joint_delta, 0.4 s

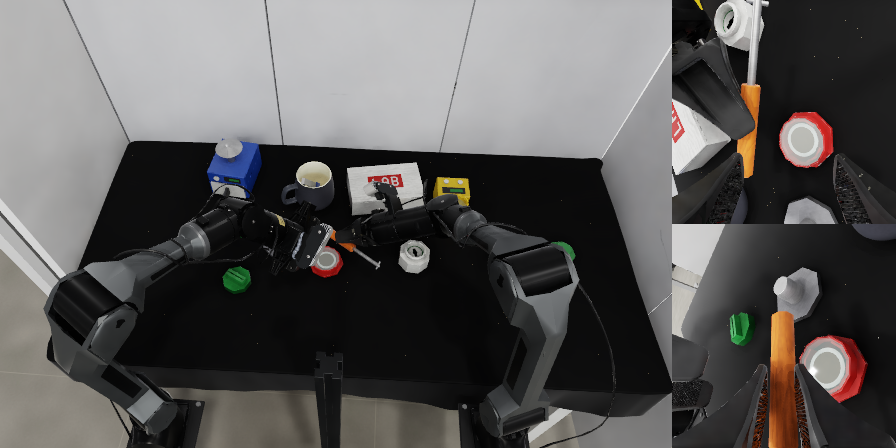R joints 18 104 -62 75 49 -59, 335 -22 108, 14 84 -53, 48 -52 -70, 15. L joints -37 87 -63 -19 38 100, 290 37 134, 29 -49 -82, -75 42 -51, 57. Camera -243 -19 961, 58 1 -81, 2 -100 0

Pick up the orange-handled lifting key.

R515494545553525485485 L488473525570466478499
